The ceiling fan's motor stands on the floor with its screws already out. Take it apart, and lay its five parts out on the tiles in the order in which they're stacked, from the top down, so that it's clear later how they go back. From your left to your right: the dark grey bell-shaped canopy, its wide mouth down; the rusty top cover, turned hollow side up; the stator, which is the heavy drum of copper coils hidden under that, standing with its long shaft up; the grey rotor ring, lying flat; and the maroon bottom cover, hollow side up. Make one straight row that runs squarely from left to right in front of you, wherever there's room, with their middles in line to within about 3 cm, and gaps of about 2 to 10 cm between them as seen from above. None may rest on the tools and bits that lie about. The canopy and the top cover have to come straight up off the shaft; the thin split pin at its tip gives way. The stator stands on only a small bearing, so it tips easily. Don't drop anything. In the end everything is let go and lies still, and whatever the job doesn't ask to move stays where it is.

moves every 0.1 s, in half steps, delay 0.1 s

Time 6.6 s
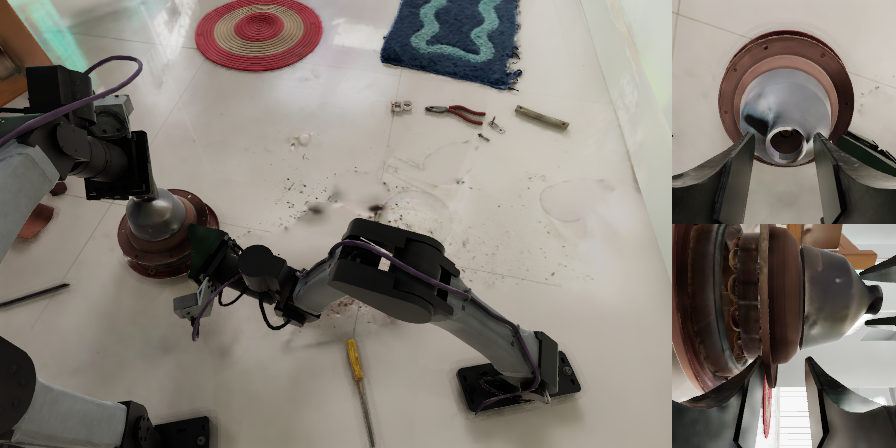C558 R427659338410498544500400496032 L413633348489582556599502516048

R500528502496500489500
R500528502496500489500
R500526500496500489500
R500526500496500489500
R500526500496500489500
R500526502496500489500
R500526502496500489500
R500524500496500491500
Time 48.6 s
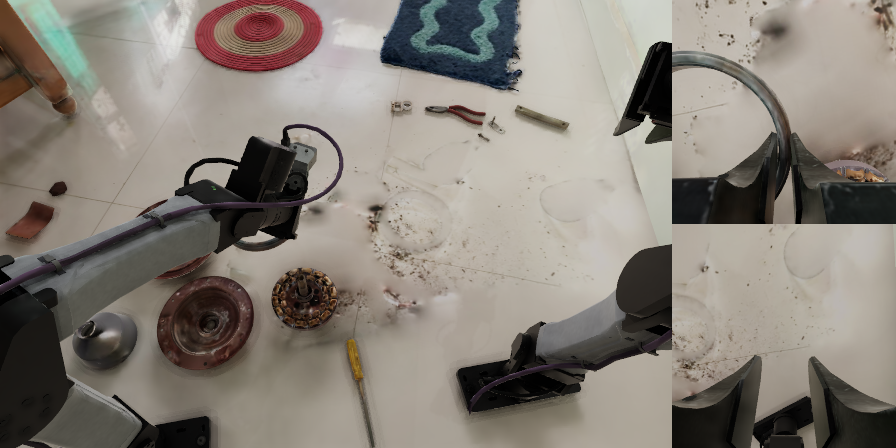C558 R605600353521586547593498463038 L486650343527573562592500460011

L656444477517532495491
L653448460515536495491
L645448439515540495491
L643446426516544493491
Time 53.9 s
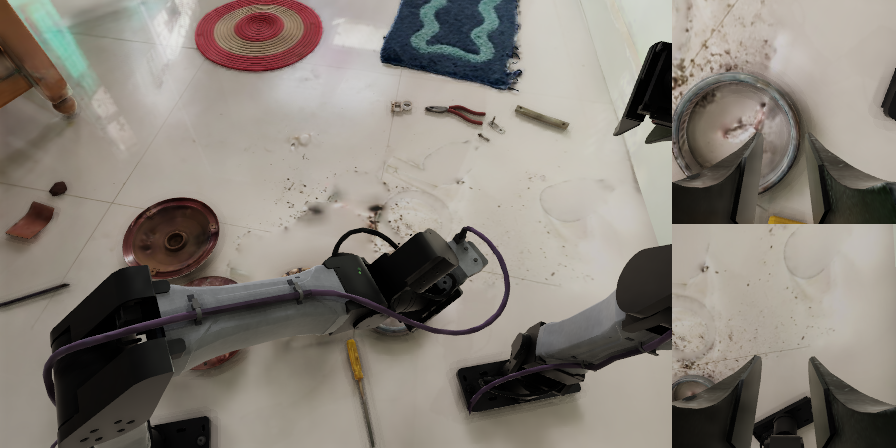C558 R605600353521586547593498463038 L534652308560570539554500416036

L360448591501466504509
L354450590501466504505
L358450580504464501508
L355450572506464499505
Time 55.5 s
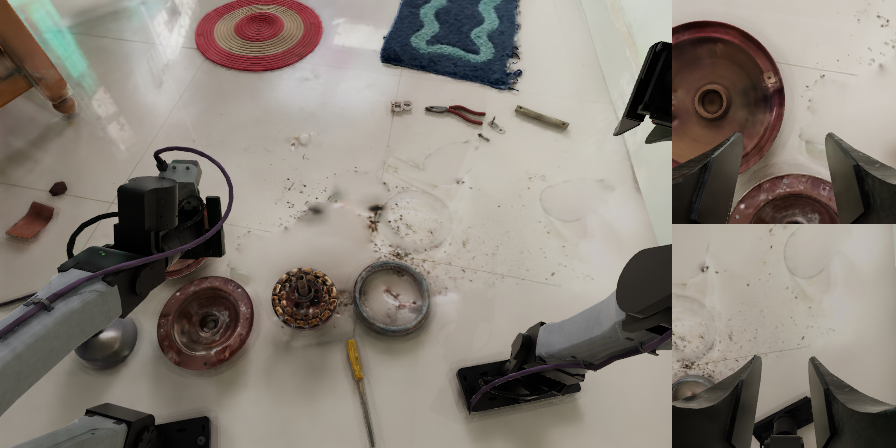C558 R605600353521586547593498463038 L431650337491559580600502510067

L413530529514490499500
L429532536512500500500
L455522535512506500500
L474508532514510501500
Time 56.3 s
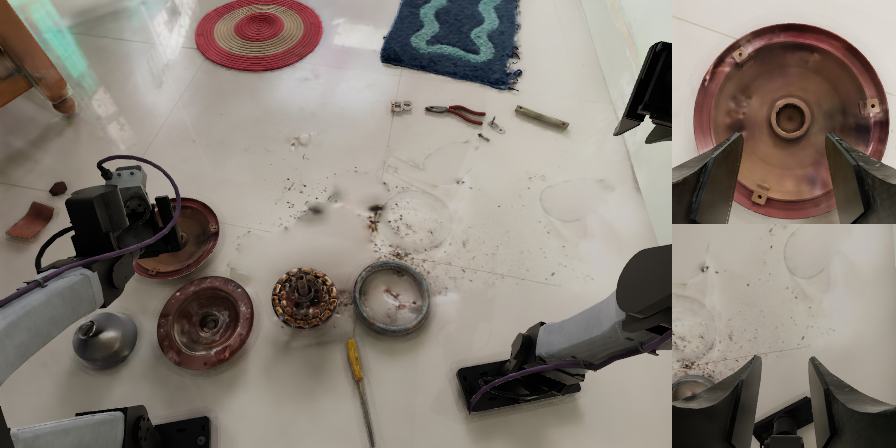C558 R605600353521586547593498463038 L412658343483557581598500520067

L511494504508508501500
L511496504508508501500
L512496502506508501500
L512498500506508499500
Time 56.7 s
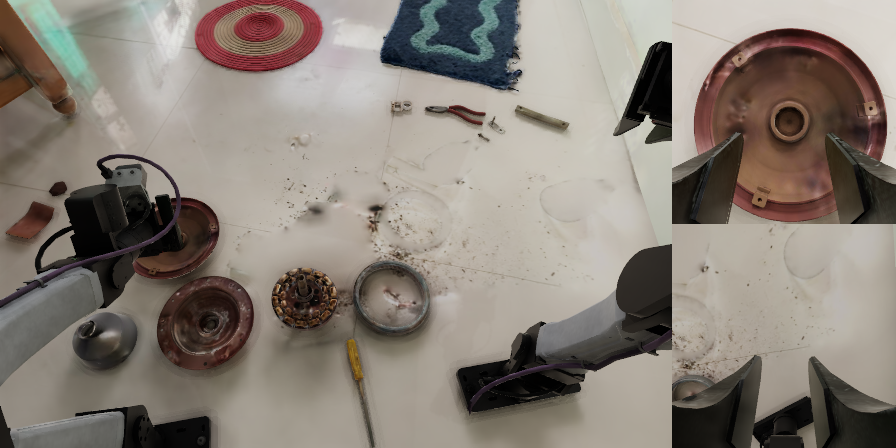C558 R605600353521586547593498463038 L412657344483556581598501520067

L512498500506508499500
L512498500506508499500
L510498500506506501500
L510498500506506501500
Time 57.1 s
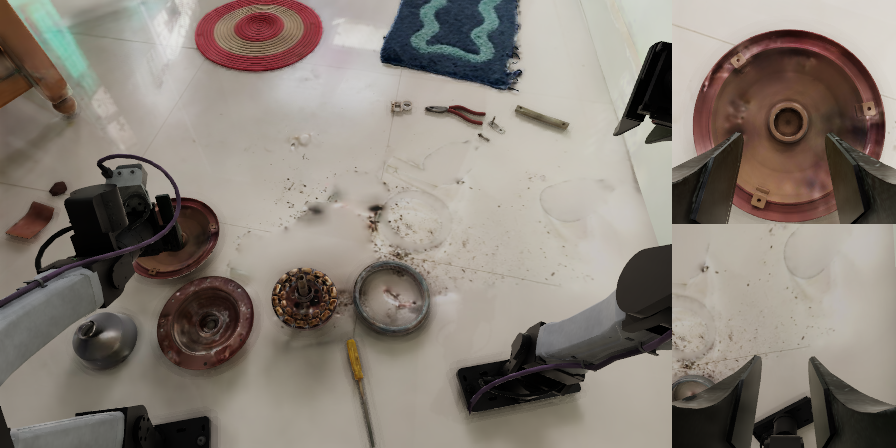C558 R605600353521586547593498463038 L413657344484556582598500519067

L510498500506506501500
L510498500506506501500
L510498500506506501500
L510500500504506501500
L508498499504506501500
L506492503504504501500
L506492503504504499500
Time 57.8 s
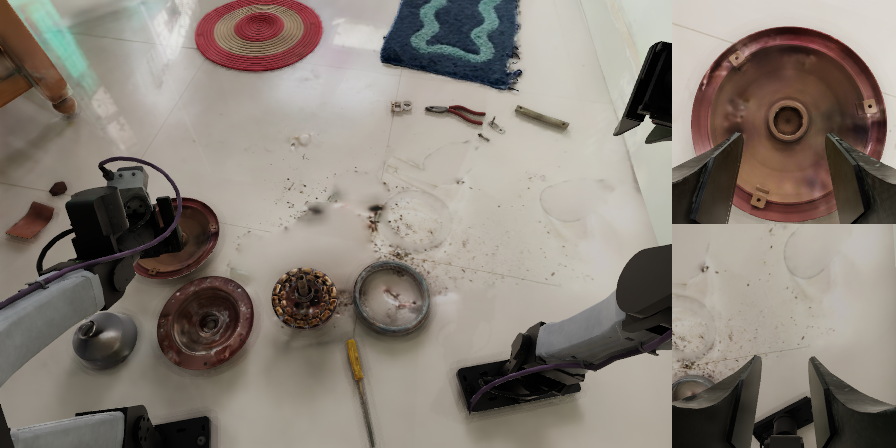C558 R605600353521586547593498463038 L413658343484555582598501518067

L508494501
L508494501
L506494501
L506494501
L507506507
L506518513
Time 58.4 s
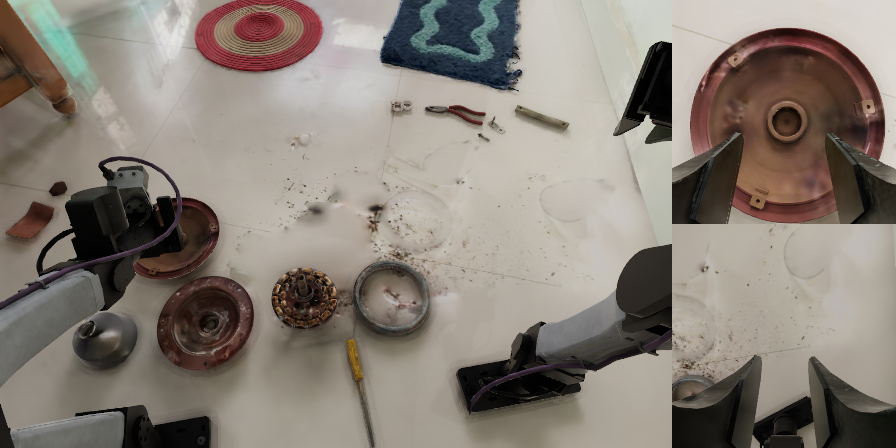C558 R605600353521586547593498463038 L413657344485555582598500518067

L506540521504506499500
L507554528504506499500
L507546528506506499500
L506528525510506500500
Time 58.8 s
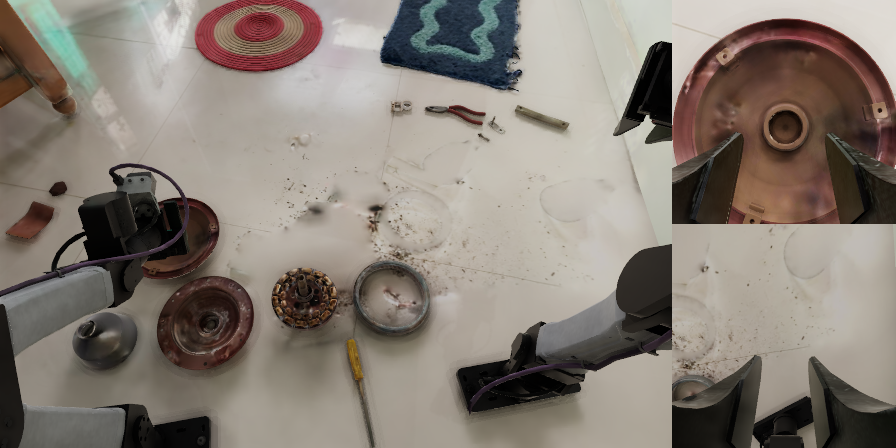C558 R605600353521586547593498463038 L413667346486557581599500517067

L504516521512504502500
L501516516510502502500
L500520510506502501495
L499520508504500501495
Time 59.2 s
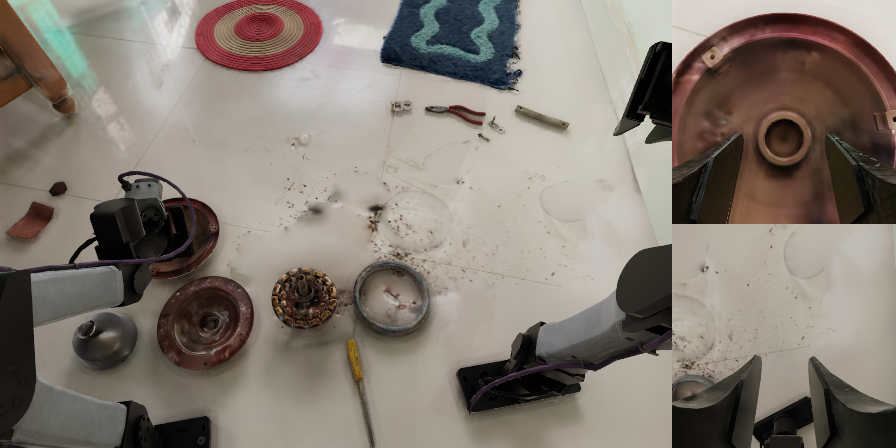C558 R605600353521586547593498463038 L413671348486555582599500517066

L499512506
L500508502
L501510496
L501510494
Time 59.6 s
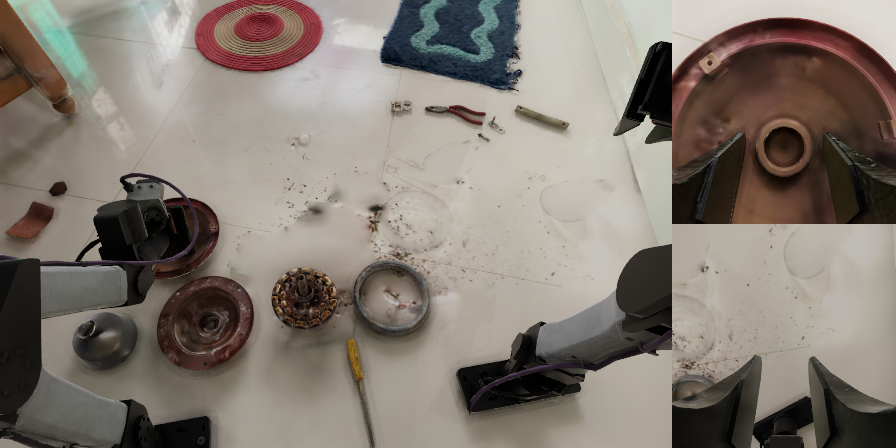C558 R605600353521586547593498463038 L413671349486553584599500516063

L501510494
L501510494
L501510494
L501510494
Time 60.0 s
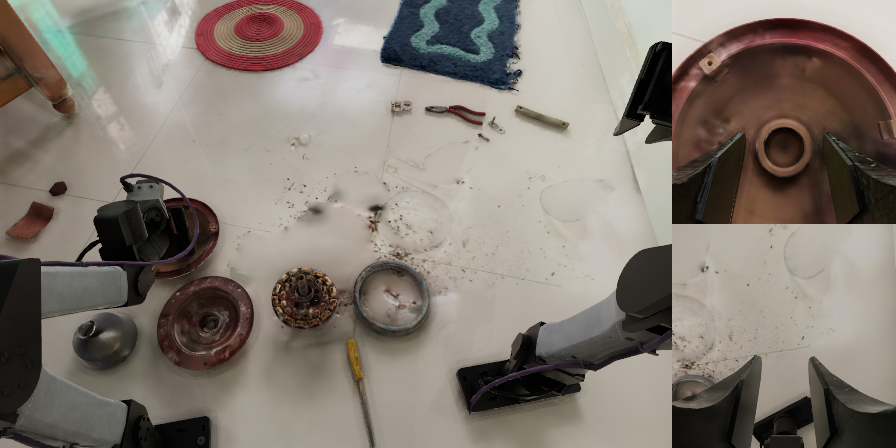C558 R605600353521586547593498463038 L413671349486552584599500516063

L501510494
L501508494
L501510492
L501510492
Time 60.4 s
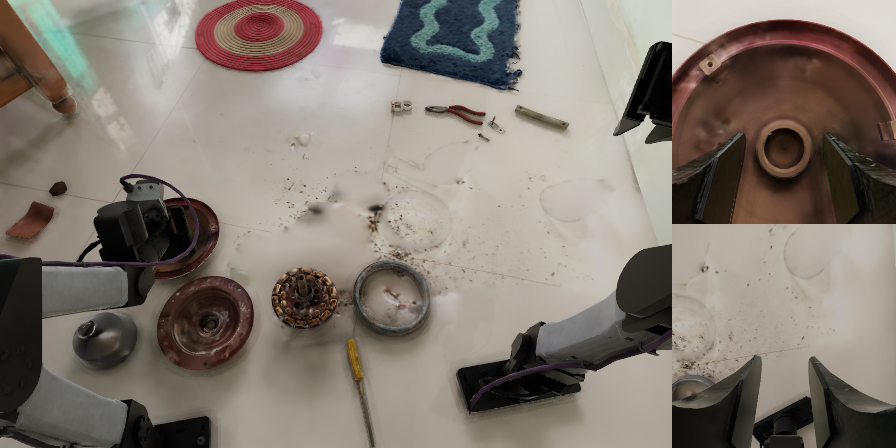C558 R605600353521586547593498463038 L413671349486552584599500516063

L501510492
L501508492496500499460
L501508492494500501460
L501508492494500501460
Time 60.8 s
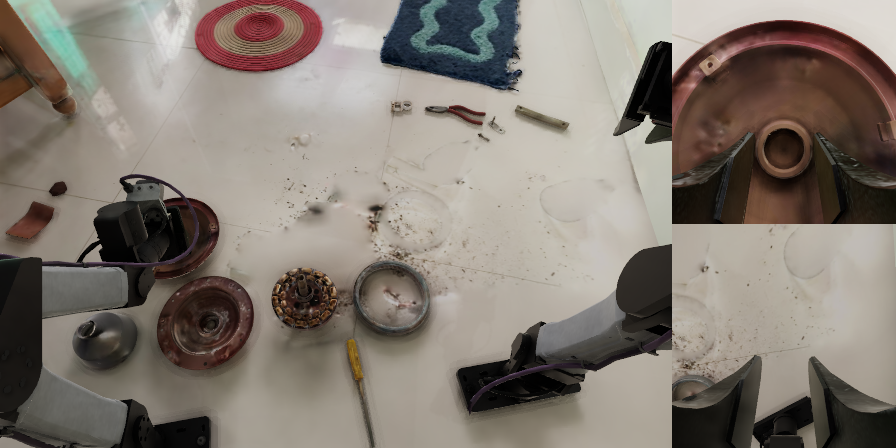C558 R605600353521586547593498463038 L413671349486551585599500516042

L501510492494500501460
L499510492494500501460
L499510492494500499460
L499510492
L501510492
L501510492
L501510492
L501510492
L501510492
L499510492
L501510492
L501508492
L501510492
L501510492
L501510492
L499510492
L498476514510500502490
L496442536524500504490
L493406548530500505490
L493368560538500505490
L495346562538500505490
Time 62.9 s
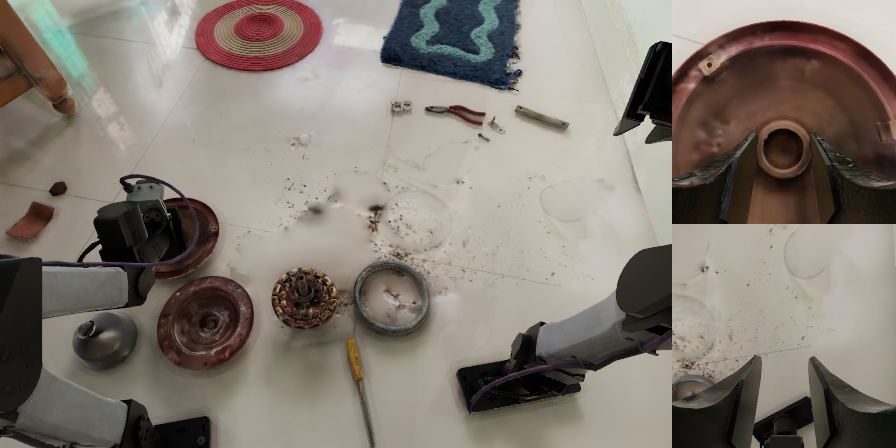C558 R605600353521586547593498463038 L413671349486552584599500516043

L499324563540502505490
L522320571544506506490
L543326577546512504490
L582370578538520503490
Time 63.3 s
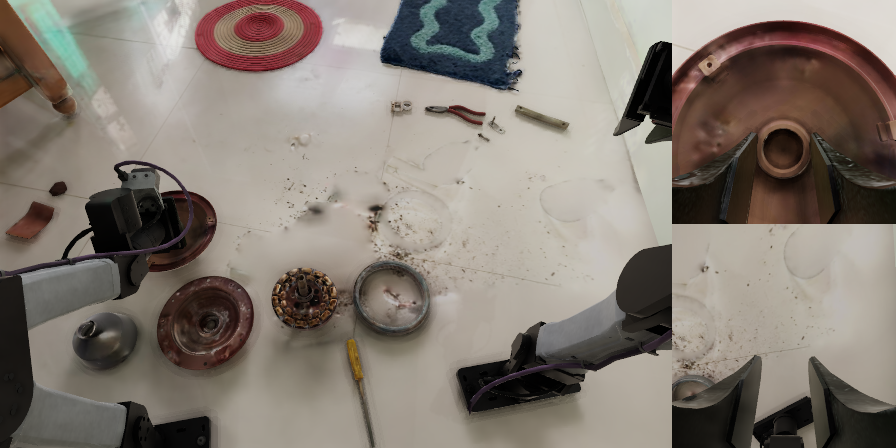C558 R605600353521586547593498463038 L415663352488552584599500514043

L608406576530526501490
L630410578531528499490
L639410584533528496490
L650400582536526492490
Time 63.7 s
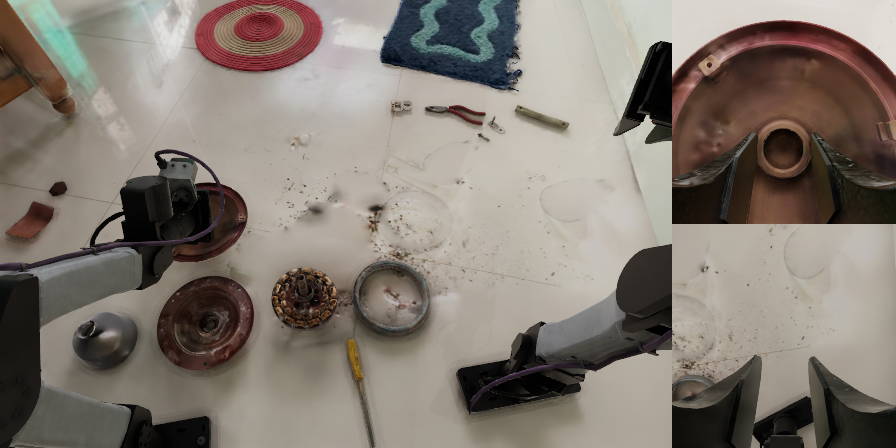C558 R605600353521586547593498463038 L435664355504555583600500495043

L658390583538522491490
L664386582539522487490
L669386579539520485490
L667388575537520484490
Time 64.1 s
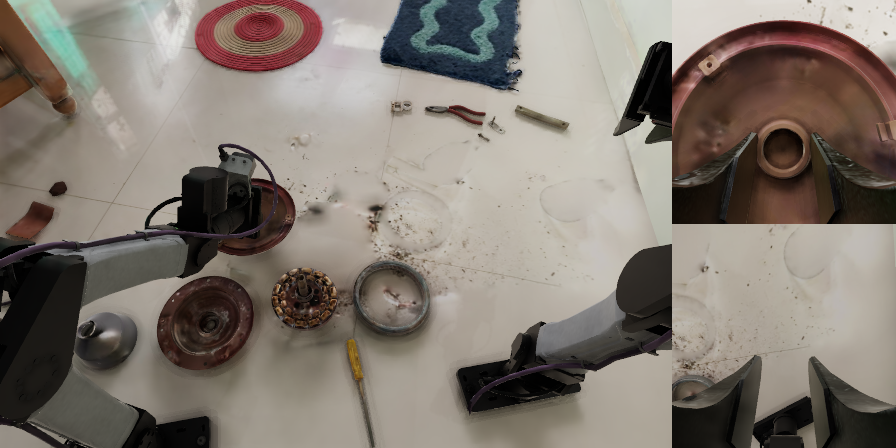C558 R605600353521586547593498463038 L461663358520555581597500476043

L668390571535520484490
L672388570534522482490
L675386568532522479490
L678384560532524479490
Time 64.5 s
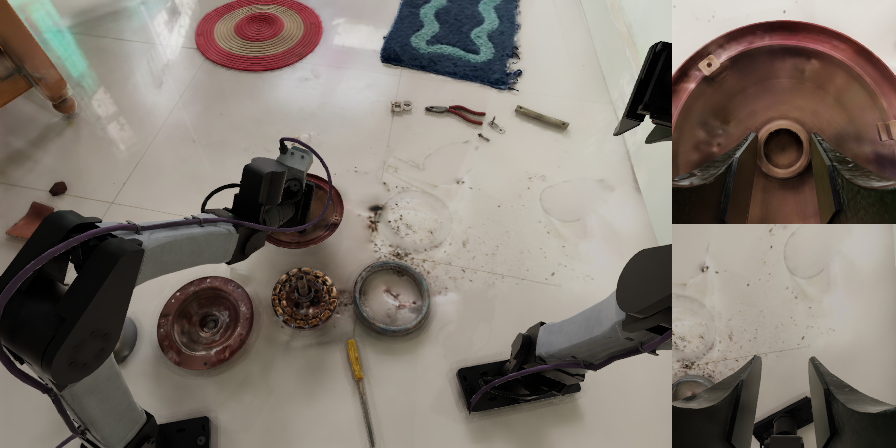C558 R605600353521586547593498463038 L486663362533554577592500461043

L682384551530528479490
L682384537530528479490
L680386526528530479490
L679386512529530477490
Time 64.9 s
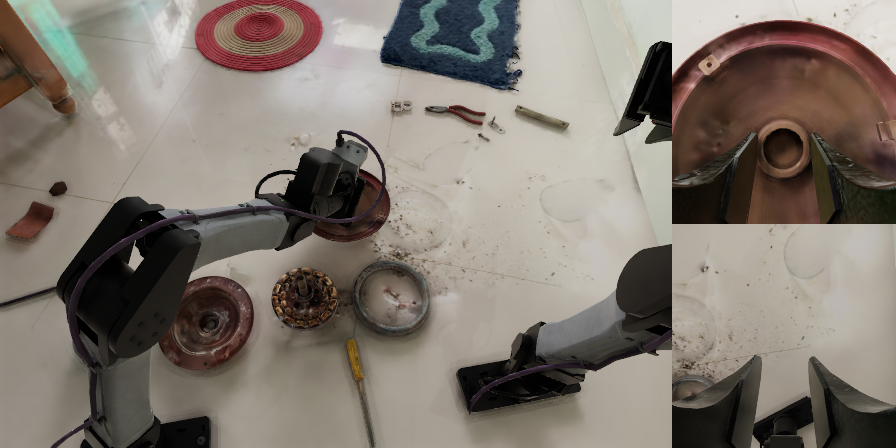C558 R605600353521586547593498463038 L511662364544553572585500448043

L679386500527532476490
L677384485525532476490
L677382475525532474490
L674380460525532474490
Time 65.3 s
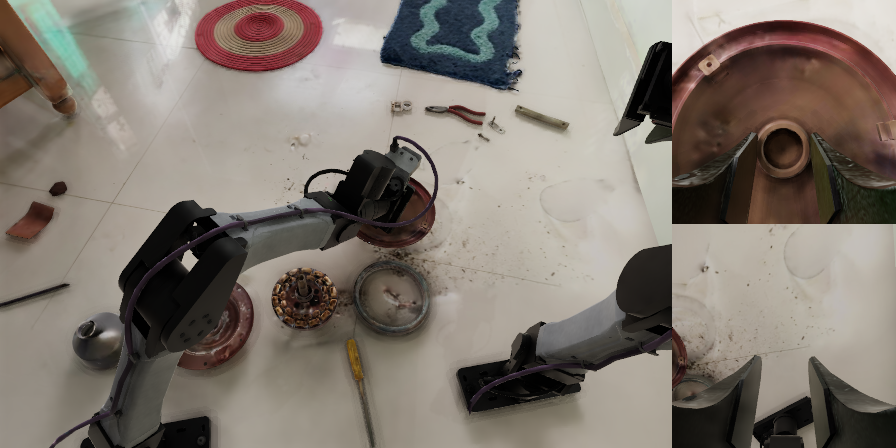C558 R605600353521586547593498463038 L534662358555553565576500435043

L672380448523530472490
L670380437521530471490
L669380429519530471490
L666378426520530469490
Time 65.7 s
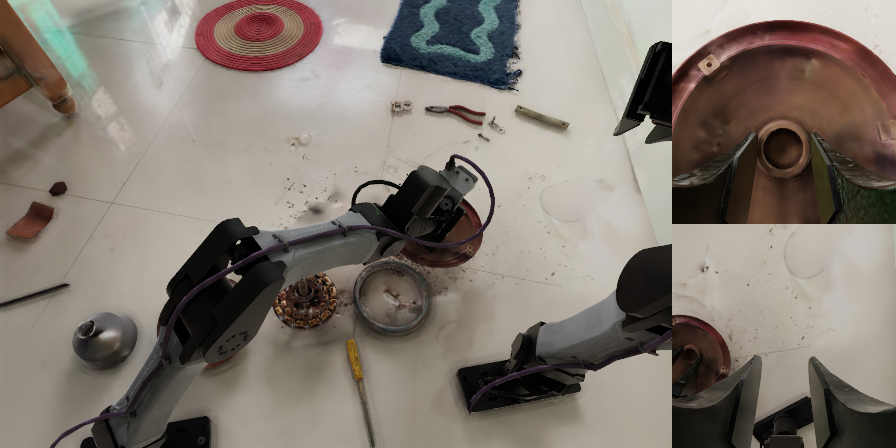C558 R605600353521586547593498463038 L555662345564553555565500424043

L664378422518530469490
L651378430518526469490
L640378434516524468490
L608386454516518470490
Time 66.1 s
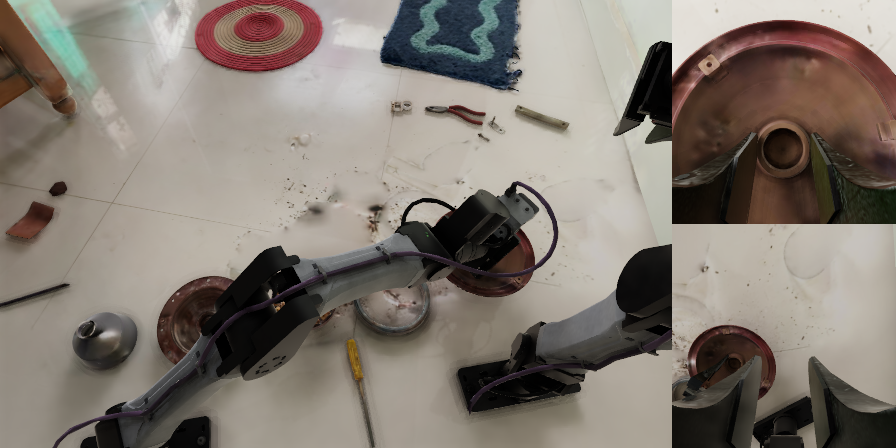C558 R605600353521586547593498463038 L576661331572552545553500415043

L584394472516514470490
L562408493516508470490
L554414504516506466490
L549426511516504466490
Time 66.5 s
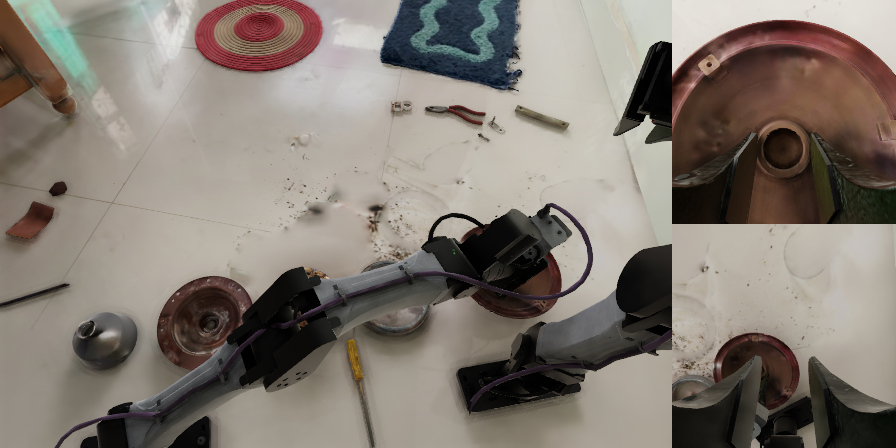C558 R605600353521586547593498463038 L582664324574554541549500413043

L546432514516502466490
L545430518517502464490
L549428519517502462490
L544440518514502470490
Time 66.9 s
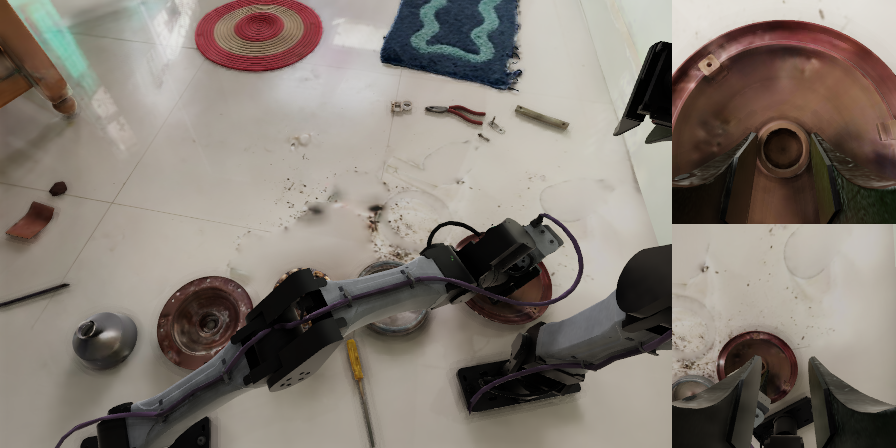C558 R605600353521586547593498463038 L581671324572556540548500413043

L536454515511502475490
L525470509507502485490
L514486502503502492490
L510490512503500492490
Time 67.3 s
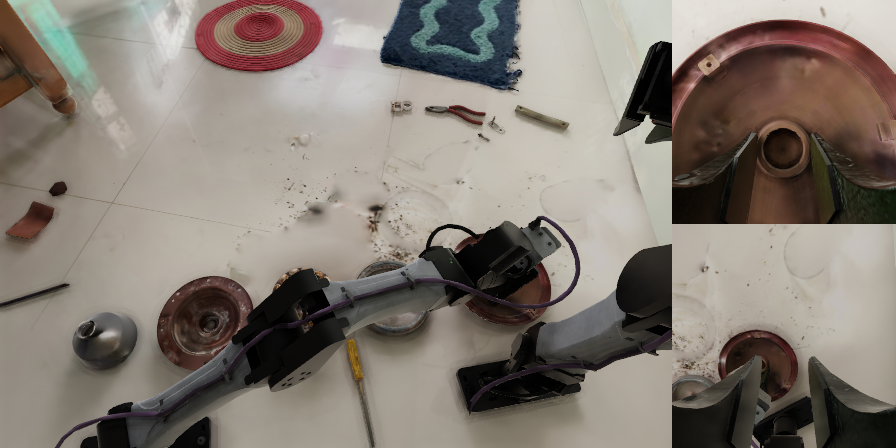C558 R605600353521586547593498463038 L581671324573555540548500412043

L504494521503498492490
L507494519503500492490
L507494516503500492490
L507494516503500492490
L508494514503500492490
L507494516503500492490
L507494516503500492490
L507494516503500492490
L507494516503500492490
L507494516503500492490
L508494514503500492490
L508494514503500494490
L506494509
L505494505
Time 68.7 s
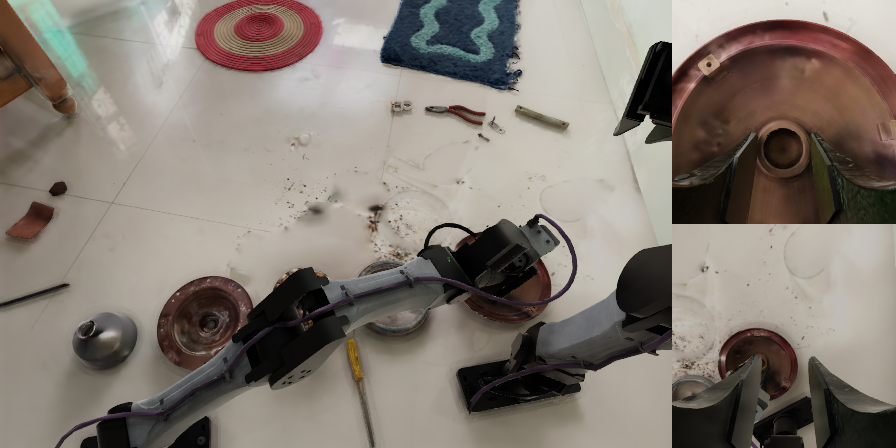C558 R605600353521586547593498463038 L582671325574554540548500412043

L505494505
L505494505
L505494505
L505494505
L505494505
L505494505
L505494505
L506494503
L504494503
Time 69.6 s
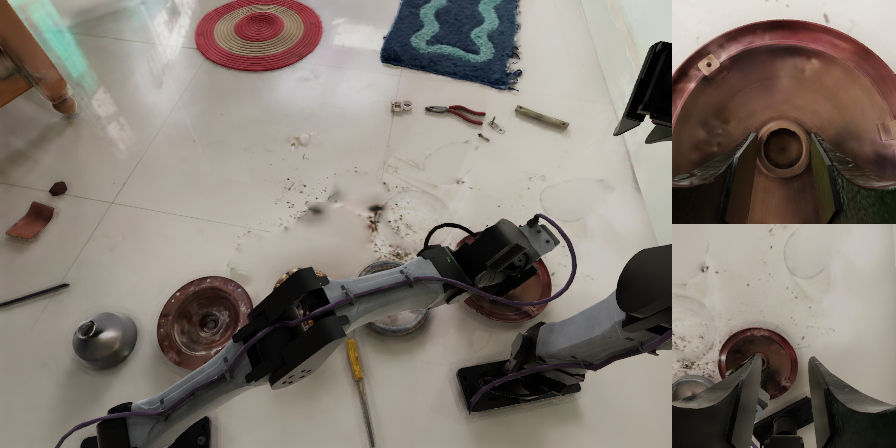C558 R605600353521586547593498463038 L582671325574553541548500412043

L502494500
L502494500
L502494500
L502494500
L502494500
L502494500
L502494500
L502494500
L502494500
L502494500500498498517
L502494500500498498517
L502496500500498498516
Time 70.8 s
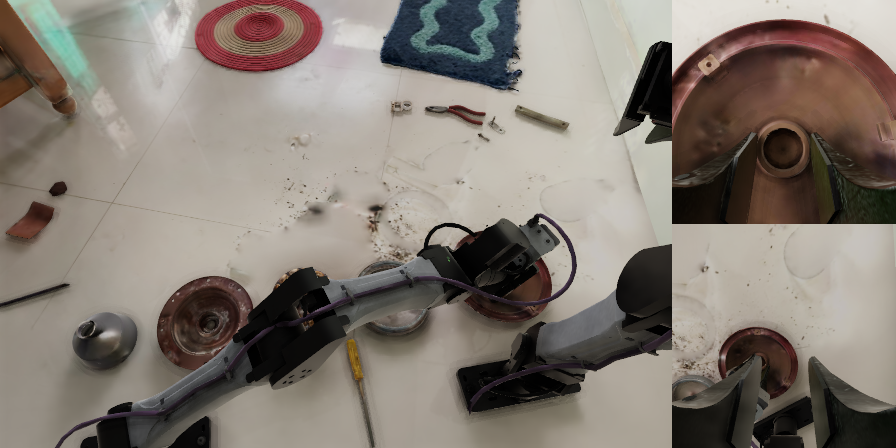C558 R605600353521586547593498463038 L582671326575553541548500412057

L502494500
L502494500
L502494500
L502494498
L498466498
L495436495501500496500
L483410491
L474382485
L458358486500496498500
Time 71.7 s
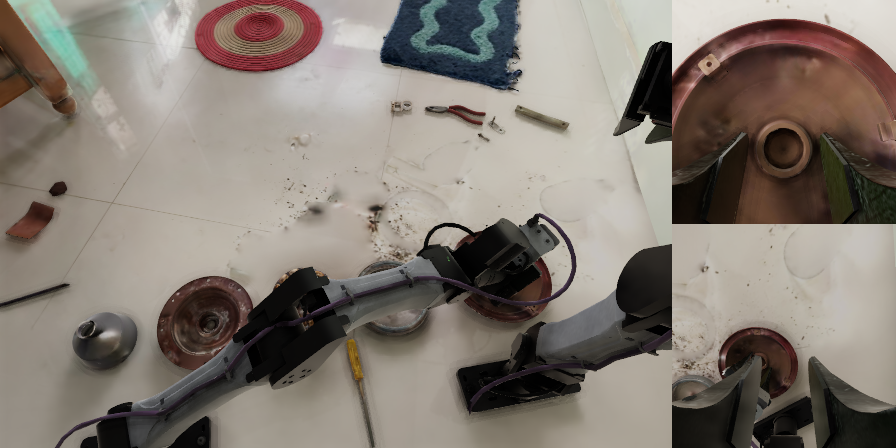C558 R605600353521586547593498463038 L581671325574554540548500412058

L449338491501494496500
L420340506501488496500
L391360519498482500500
L358382535495474503500
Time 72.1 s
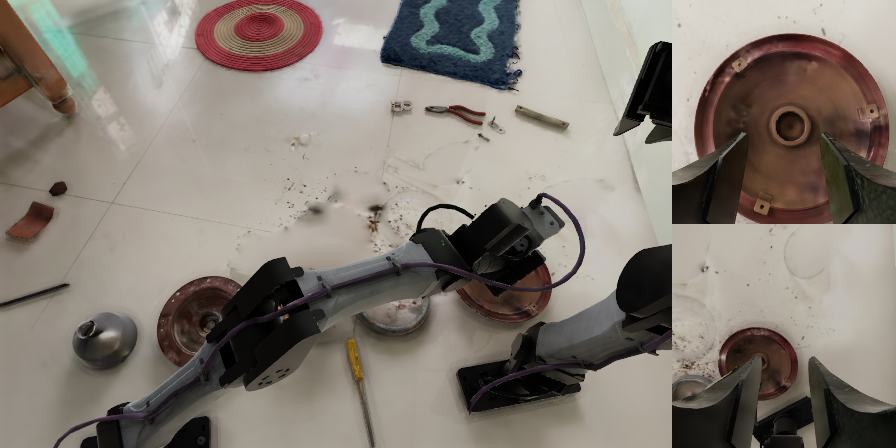C558 R605600353521586547593498463038 L572653326573554542550500414058

L341392547495470505500
L331398547495466505500
L330396541495466505500
L331396535495468505500
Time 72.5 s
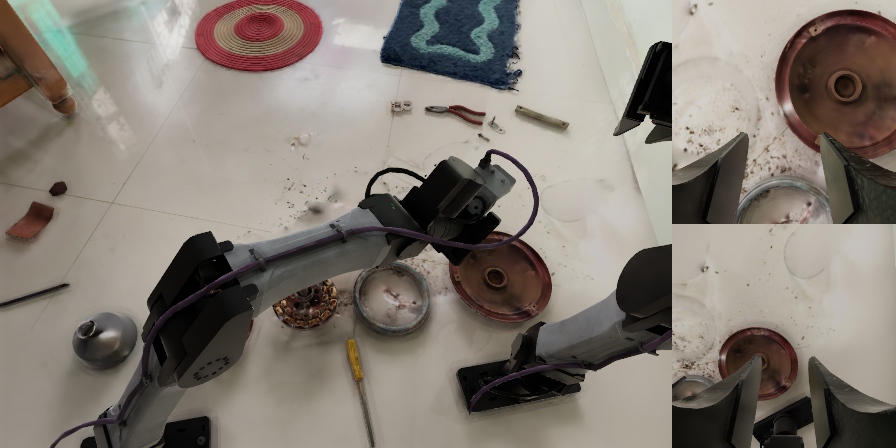C558 R605600353521586547593498463038 L548643337564557552563500423058

L332398531493468505500
L328404528493470507500
L327412524490470508500
L334406521493474507500
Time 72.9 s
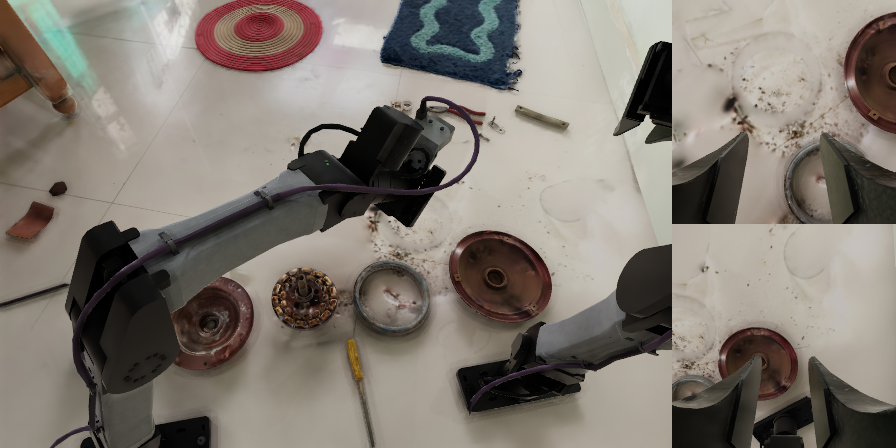C558 R605600353521586547593498463038 L524629348553559561575499434058

L340398518495478505500
L362408508495482505500
L382416501495486505500
L420436484495492505500
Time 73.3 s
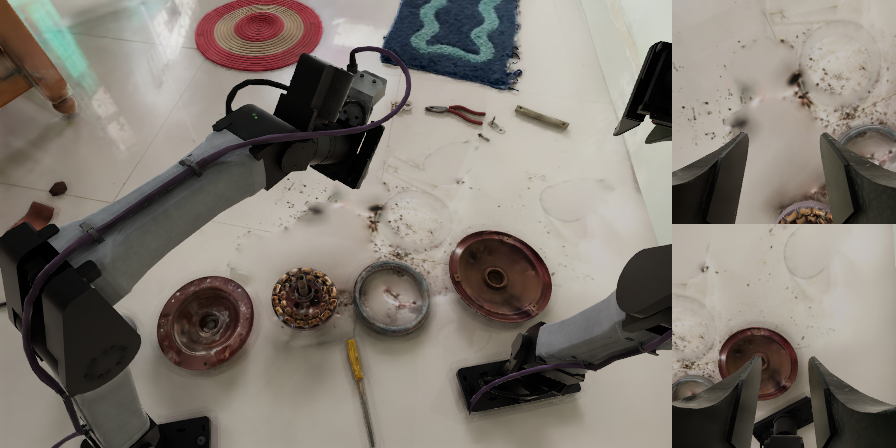C558 R605600353521586547593498463038 L501621357541562567585501447058

L444454474495498503500
L469480468493502503500
L483492469493504503500
L489488470
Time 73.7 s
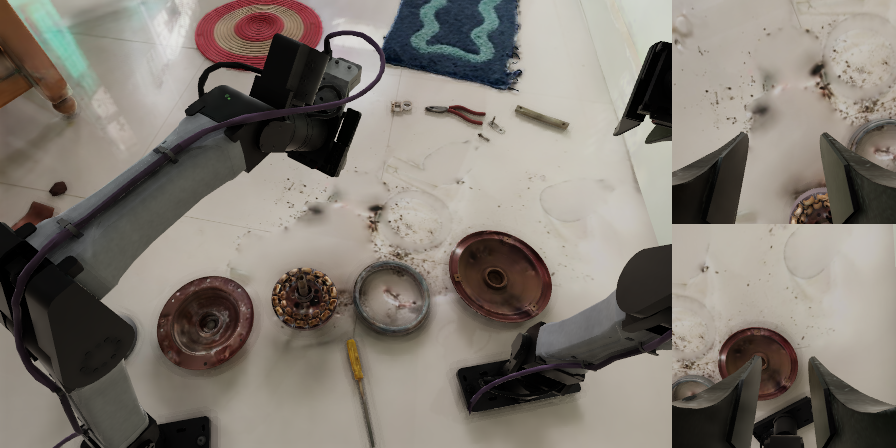C558 R605600353521586547593498463038 L496621358537565566587501450058

L489486470
L491486470
L491486470
L491486470
L491486470
L491486470
L491484472
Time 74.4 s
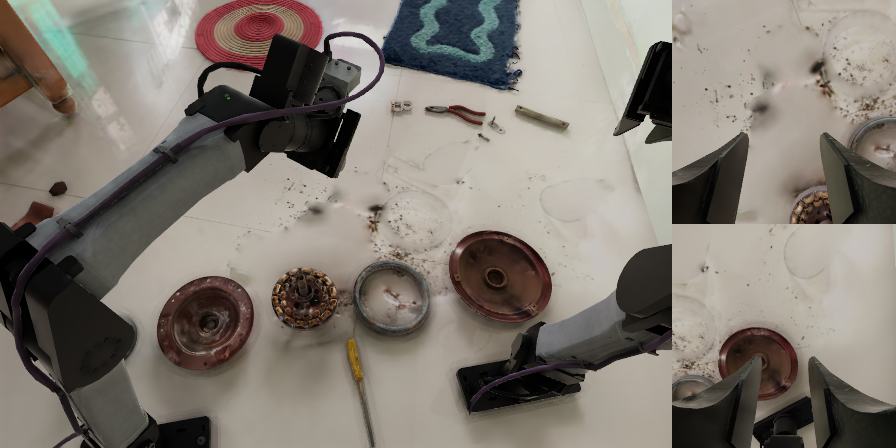C558 R605600353521586547593498463038 L496621358537566565586501449058

L492482476
L493482481
L495482483
L495482483
